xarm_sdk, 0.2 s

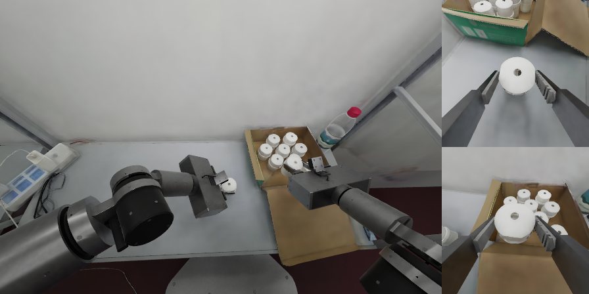R 466 -163 155, 75 16 -64, 19 -98 -1, 46. L 434 33 90, 23 -63 -74, -94 -34 0, 48. Camera 260 78 584, 54 -5 -84, -4 -100 4
right.set_servo_cartesian([466.0, -162.6, 155.3, -178.7, -50.2, 10.1])
right.set_gripper_position(503)
left.set_servo_cartesian([434.2, 32.5, 90.4, -179.8, -41.9, -70.2])
left.set_gripper_position(518)

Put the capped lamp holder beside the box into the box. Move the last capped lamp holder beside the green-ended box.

right.set_servo_cartesian([478.1, -191.6, 154.7, -179.4, -50.2, 6.2])
right.set_gripper_position(378)
left.set_servo_cartesian([414.2, 3.0, 81.5, -180.0, -41.6, -71.1])
left.set_gripper_position(392)
